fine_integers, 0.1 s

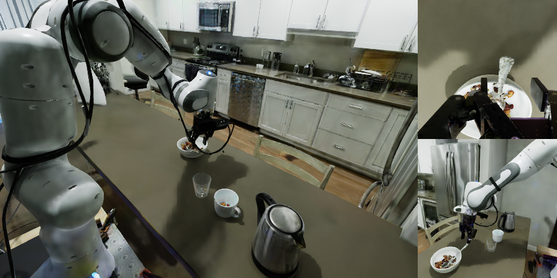R 563 140 137, 5 18 -98, -96 29 0, 53. Camera -9 -469 641, 63 60 -49, 70 -71 3
56334,14036,13670,-17840,23990,1648,5315

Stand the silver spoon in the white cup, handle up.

56054,13365,12255,-17771,24054,1509,4370
